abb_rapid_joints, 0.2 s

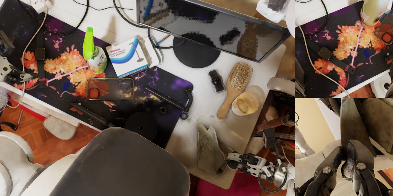R joints -72 -38 66 -73 28 -2 88, 301 -245 88, -12 90 -41, -25 -43 -87, 8. L joints 134 -69 -144 -121 33 -50 -41, 249 445 211, 75 -32 -58, -37 -93 3, 120. Camera 168 -16 1279, 14 8 -99, 49 -87 0
T_ROB_R: MoveAbsJ [-72.3,-38.0,65.6,-72.9,28.3,-2.1,87.6], vmax, fine, tool0;
T_ROB_R: g_MoveTo 8.5;
T_ROB_L: MoveAbsJ [134.4,-69.2,-143.6,-120.7,33.2,-50.0,-41.0], vmax, fine, tool0;
T_ROB_L: g_MoveTo 120.2;

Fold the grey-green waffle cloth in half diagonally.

T_ROB_R: MoveAbsJ [-70.1,-38.5,63.0,-69.4,29.8,-4.1,87.8], vmax, fine, tool0;
T_ROB_R: g_MoveTo 0.0;
